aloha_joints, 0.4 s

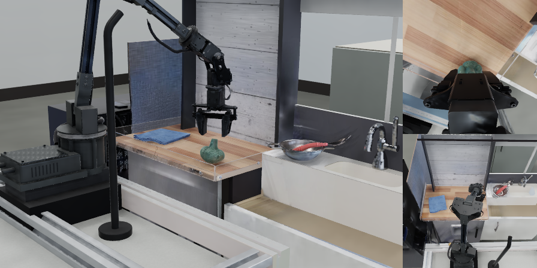R joints -14 9 27 2 52 -46, 285 -71 75, 0 -1 -100, 50 -87 0, 41. Camera -541 -949 387, 65 72 -26, 74 -67 0
[-0.241, 0.158, 0.479, 0.039, 0.909, -0.799, 0.81]

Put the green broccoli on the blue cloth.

[-0.252, 0.160, 0.502, 0.041, 0.862, -0.808, 0.79]
